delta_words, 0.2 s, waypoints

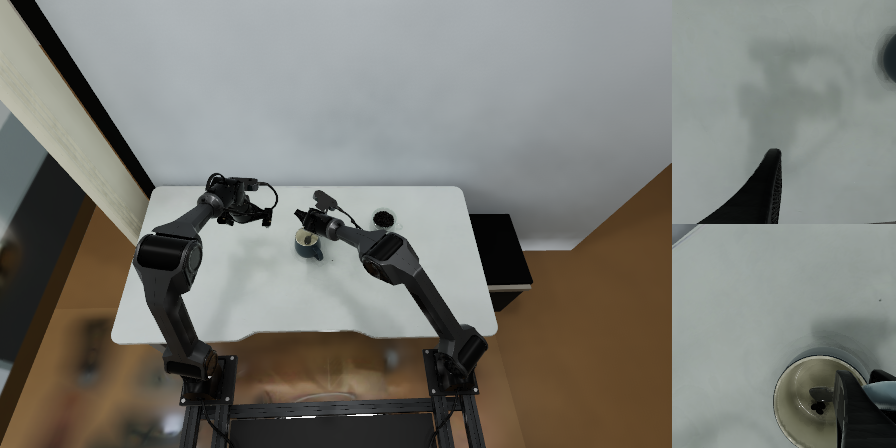R -53 1005 646, -1 86 51, 83 28 -48, 12. L -242 893 582, 2 97 22, 100 -1 -7, 99. Camera 1154, 1 84 54, 100 -1 0

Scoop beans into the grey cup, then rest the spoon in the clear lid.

R left 2 up 1 ccw 1 close 12 L right 0 tipaway 0 open 1
